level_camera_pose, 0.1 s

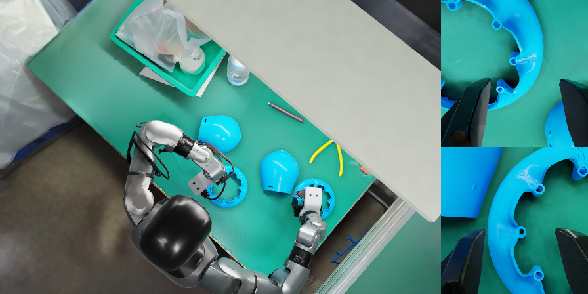R 272 1140 -11, 1 87 49, 99 5 -11, 48. L -15 1112 77, 2 100 2, -62 0 79, 47. Camera 1171, 0 99 14, 100 0 0
R568785247501587549599505489048 L496778269502600502438500579047

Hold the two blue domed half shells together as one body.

L497778269502600502438499579048
